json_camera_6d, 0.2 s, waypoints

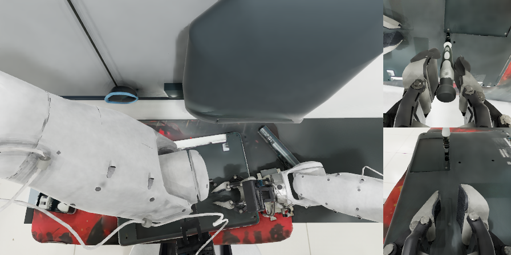R 62 184 686, -98 17 11, -13 -94 32, 20. L -29 169 593, 2 39 92, -97 22 -8, 16. Camera 760, -1 -33 -94
{"right": {"position": [0.062, 0.184, 0.686], "rotation": [-0.160, -0.296, -0.942, -0.125, -0.940, 0.317], "gripper": 0.020}, "left": {"position": [-0.029, 0.169, 0.593], "rotation": [0.236, 0.893, -0.382, -0.972, 0.223, -0.079], "gripper": 0.016}}

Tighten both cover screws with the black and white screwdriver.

{"right": {"position": [0.063, 0.187, 0.689], "rotation": [-0.176, -0.294, -0.939, -0.129, -0.939, 0.318], "gripper": 0.021}, "left": {"position": [-0.029, 0.171, 0.593], "rotation": [0.236, 0.892, -0.385, -0.972, 0.223, -0.079], "gripper": 0.000}}
